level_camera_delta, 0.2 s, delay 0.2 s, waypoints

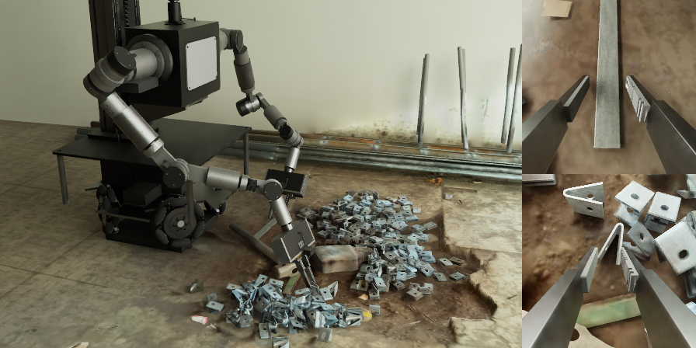R 148 903 1529, 39 89 -23, -52 0 -86, 24. L 56 893 1987, -27 77 -57, -90 0 43, 40. Camera 910, 0 34 94, 100 0 0

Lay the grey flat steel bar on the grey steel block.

R499501500500500500476 L480496461500500500501
